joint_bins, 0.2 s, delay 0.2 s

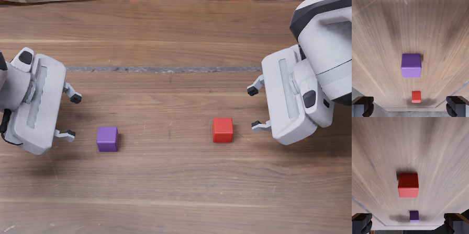R joints -8 31 5 -115 58 124 88, 575 -171 109, 0 74 -67, -100 0 0, 77. L joints 7 27 0 -120 -59 121 6, 548 198 114, 0 -75 -67, 100 0 0, 78. Camera 85 -11 795, 56 0 -83, 0 -100 0

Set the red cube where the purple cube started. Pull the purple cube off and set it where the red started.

done
